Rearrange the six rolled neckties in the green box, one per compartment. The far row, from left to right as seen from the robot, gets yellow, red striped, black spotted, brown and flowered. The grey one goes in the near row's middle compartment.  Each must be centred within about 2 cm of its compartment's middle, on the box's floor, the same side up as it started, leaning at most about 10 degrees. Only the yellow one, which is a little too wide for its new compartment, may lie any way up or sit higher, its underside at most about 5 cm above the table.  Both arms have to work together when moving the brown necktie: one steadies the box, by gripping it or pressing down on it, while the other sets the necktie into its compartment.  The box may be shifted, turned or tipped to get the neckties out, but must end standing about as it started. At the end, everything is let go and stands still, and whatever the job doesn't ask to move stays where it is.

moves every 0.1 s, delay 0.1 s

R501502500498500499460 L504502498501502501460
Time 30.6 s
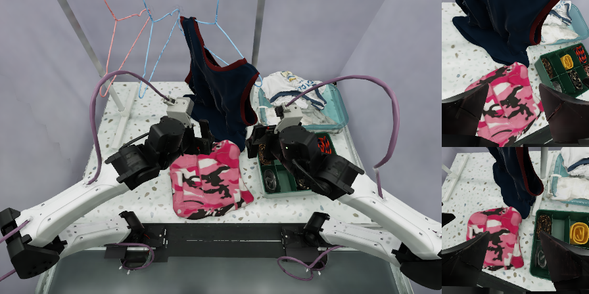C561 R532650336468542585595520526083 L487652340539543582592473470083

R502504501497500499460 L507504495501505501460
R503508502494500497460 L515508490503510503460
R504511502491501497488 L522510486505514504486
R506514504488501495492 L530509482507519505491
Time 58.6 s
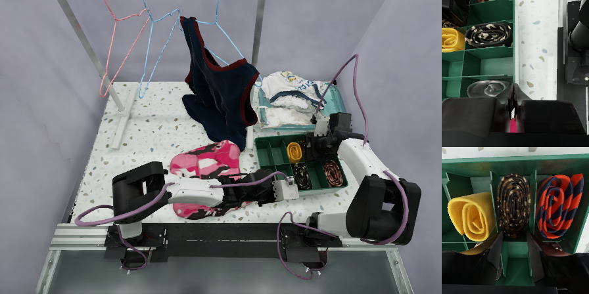C561 R590701345496590544600500509042 L554697306585550517509518402003

R500490499 L500500500500500500528
R500485499 L500500500500500500528
R500480499 L500500500500500500522
R500476498
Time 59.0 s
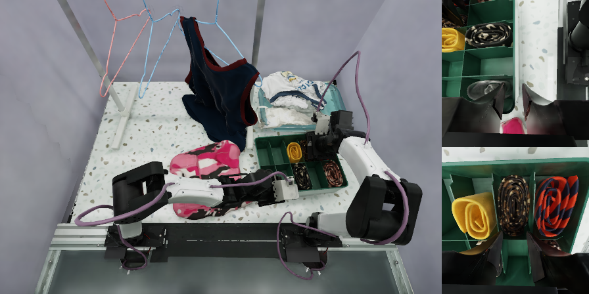C561 R590698346496590543600500509042 L554697306585550517509518402031

R500471497 L499492500
R500468495 L497484500
R503467494 L496470500
R506468493502499500500 L494456499
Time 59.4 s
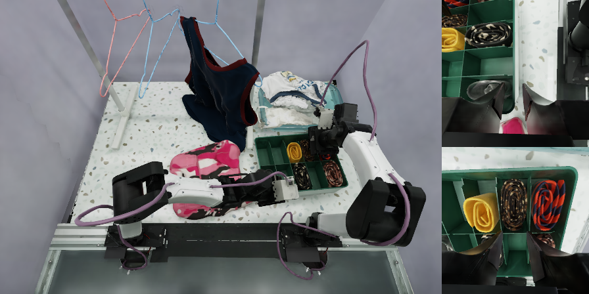C561 R590690347496590544600500509042 L554697306584551516508518402031

R515474493503499500500 L489445499
R522479493505499500500 L483442498
R524487495506498501500 L468458496
R522492497507497501500 L457474494500501503500
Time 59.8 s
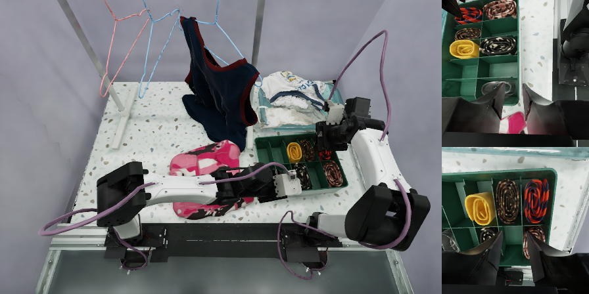C561 R597684346498589546600500506042 L552680305587547517509518402031

R517495500507495501500 L452488494499501505500
R513499502507495500500 L445500495499501507500
R510503503508495500500 L444506495498501507500
R509507504508495500500 L443508494498501507500
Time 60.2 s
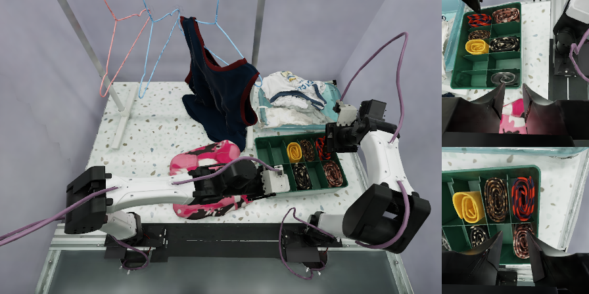C561 R602684346496587549600500507042 L538672304587545518510519402031

R506508502506496500500 L457509494498501506500
R504509502505496500500 L458506494498502506500
R502510503505496500500 L457507494498502506500
R502514502504497500500 L448510493498502507500
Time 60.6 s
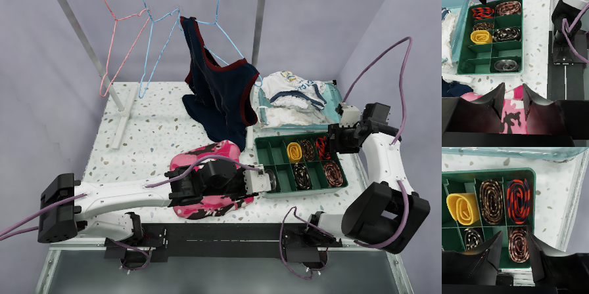C561 R604685346496586551600500508042 L529669304588545518510519402031

R502513500503497500500 L457510493498502507500
R501512501503498500500 L461509492498502506500
R501511501503498500500 L466513493498502507500
R500512501503498501500 L465519493497502508500
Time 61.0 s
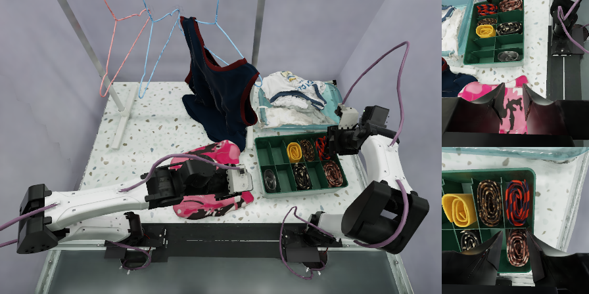C561 R604688346496585552600500509042 L518666303588543519511520403031

R500512500502498501500 L467517494497502508500
R500511500502498501500 L472515494497502507500
R500510500502498501500 L478517494497502507500
R499510500 L480520493497502508500
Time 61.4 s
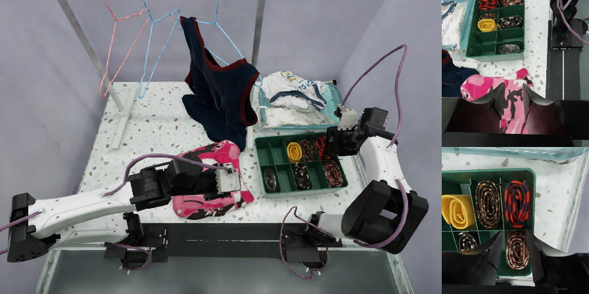C561 R604689346496585553600500509042 L512664303588544519511520403031

R499510499 L481520493497502508500
R499511499 L481519494497502507500
R499512499 L481517495497502506500
R499511499 L481517495497502506500
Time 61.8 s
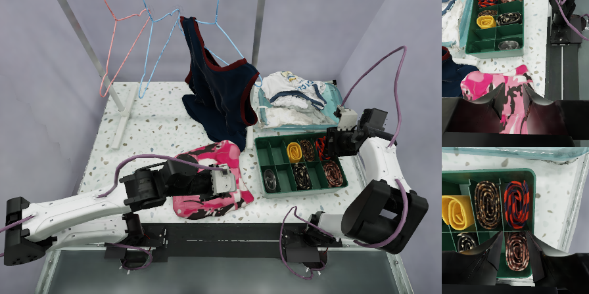C561 R605690346496584553600499509042 L509664302588545519511520403031

R499510499 L483517495497502506500
R499509499 L487518495497502507500
R499509498 L489519495497502507500
R499509498 L491519495497501507500
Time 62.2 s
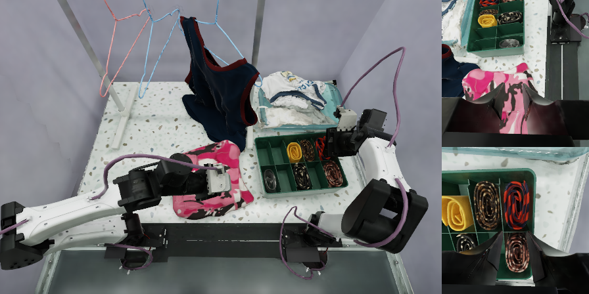C561 R605690347496584554600499509042 L507664302588545518510520403031

R498509498 L492518495497501506500
R499508498 L492518496498501506500
R499508498 L492517496498501506500
R498508498 L492517496498501506500
R498508498 L492517496498501506500
R499508498 L492517496498501506500
R499508498 L492517496498501506500
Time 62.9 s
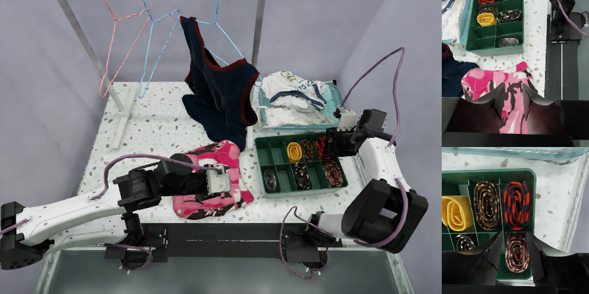C561 R605691347496584554600499509042 L507665302587546518510520402031

R498508498 L493516496498501505500
R499508498 L495511497498501503500
R499508498 L497505498
R499508498
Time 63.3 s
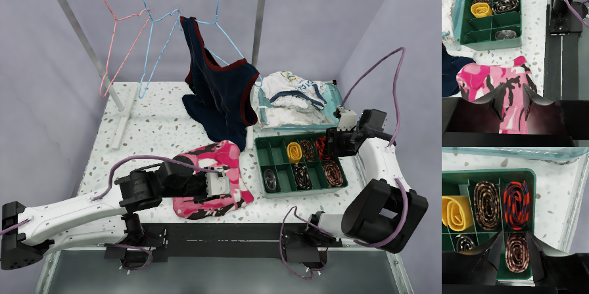C561 R605691347496584554600499509042 L505669301585550517509519402031

R498508498
R498508498
R499507498
R499504500
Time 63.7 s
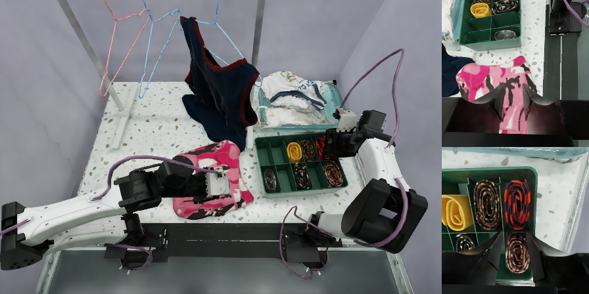C561 R604692346495584553600500509042 L505669301585550516508518402031

R500504499
R499505499
R499505499
R499505499
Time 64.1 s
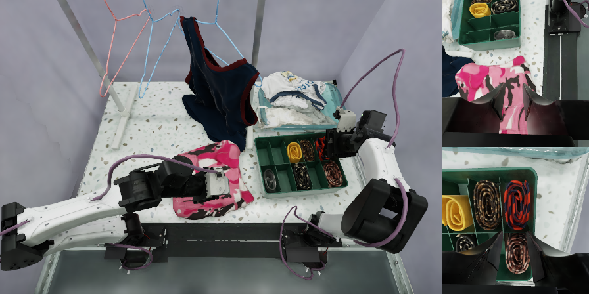C561 R604692346495584554600500509042 L505669301585550516508518402031

R499505499
R499505499
R499504499
hold
hold
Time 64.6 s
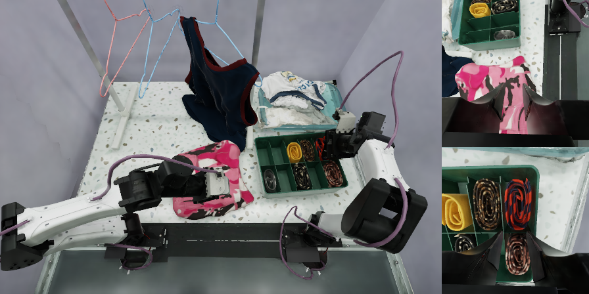C561 R604693346494584554599501510042 L505669301585550516508518402031

hold
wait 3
R500503499
R501506500
R501509500
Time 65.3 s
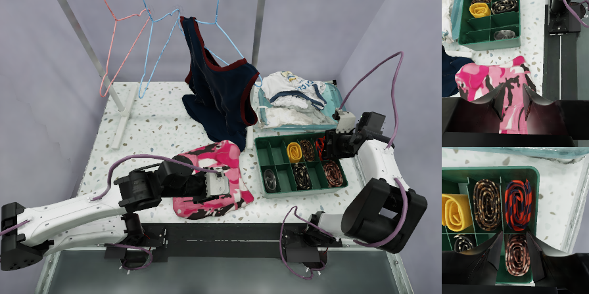C561 R604693346494584554599501510042 L505669301585550516508518402031

R502510501
R502510502
R502509503
R502506503
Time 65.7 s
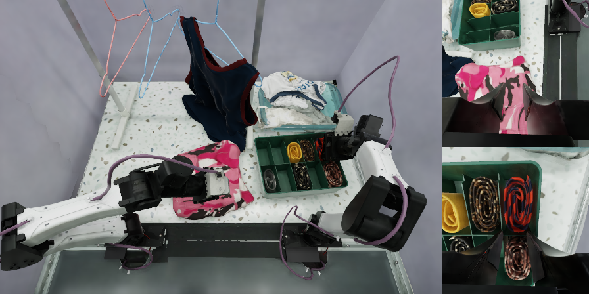C561 R604697346494584553599501510042 L505669301585550516508518402031

R501506504
R501507504
R501507503
R500505502
